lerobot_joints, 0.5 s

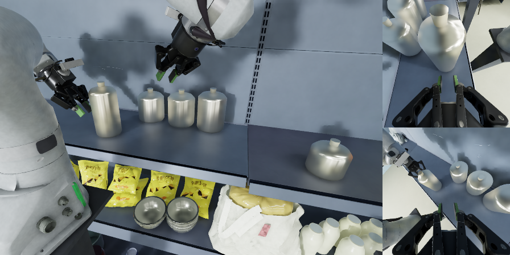R joints 106 17 -40 -123 65 173 -30, 328 230 239, 28 59 -75, 69 -67 -27, 35. L joints -52 -78 99 -136 46 105 98, 333 547 86, -2 -65 -76, -100 4 0, 35. Camera -234 19 379, 87 20 -46, 24 -97 3
{"right_j1.pos": 106.4, "right_j2.pos": 17.1, "right_j3.pos": -40.3, "right_j4.pos": -122.8, "right_j5.pos": 64.6, "right_j6.pos": 172.8, "right_j7.pos": -30.1, "right_grip.pos": 40, "left_j1.pos": -52.5, "left_j2.pos": -77.5, "left_j3.pos": 99.5, "left_j4.pos": -135.6, "left_j5.pos": 46.5, "left_j6.pos": 104.6, "left_j7.pos": 97.6, "left_grip.pos": 40}

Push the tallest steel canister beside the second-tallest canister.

{"right_j1.pos": 95.4, "right_j2.pos": -7.2, "right_j3.pos": -22.2, "right_j4.pos": -150.0, "right_j5.pos": 40.5, "right_j6.pos": 187.3, "right_j7.pos": -12.0, "right_grip.pos": 40, "left_j1.pos": -55.9, "left_j2.pos": -78.4, "left_j3.pos": 106.4, "left_j4.pos": -140.2, "left_j5.pos": 51.5, "left_j6.pos": 113.4, "left_j7.pos": 95.8, "left_grip.pos": 40}
